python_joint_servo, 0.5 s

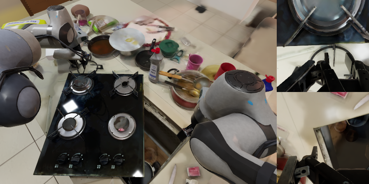R joints 21 -25 0 -159 0 134 -9, 338 -203 185, 0 0 -100, -50 87 0, 88. L joints 3 50 0 -69 1 118 3, 750 361 92, -3 1 -100, 2 100 1, 35. Camera 150 0 764, 54 2 -84, 4 -100 0
right.servo_j([0.361, -0.439, -0.003, -2.775, -0.003, 2.344, -0.163])
right.gripper.move(0.088)
left.servo_j([0.044, 0.878, -0.008, -1.200, 0.013, 2.058, 0.056])
left.gripper.move(0.035)

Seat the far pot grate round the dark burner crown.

left.servo_j([0.040, 1.005, -0.005, -1.104, 0.020, 2.102, 0.050])
